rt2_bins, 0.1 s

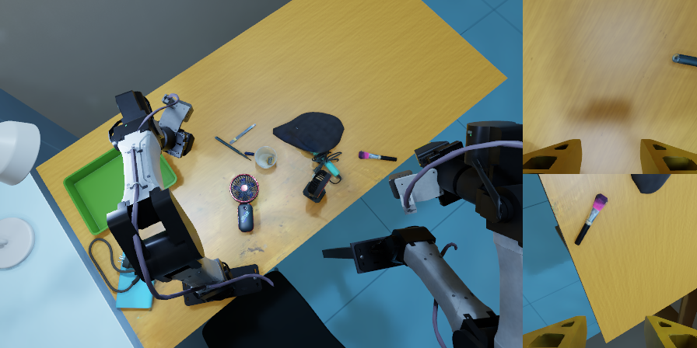R 166 -243 261, 49 -4 -87, 84 28 46, 32. L 393 273 82, 33 -24 -91, -55 -83 2, 32. Camera 48 107 868, 25 -4 -97, -18 -98 -1

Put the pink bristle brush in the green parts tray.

0 128 128 128 128 128 128 170 129 116 128 128 127 120 166
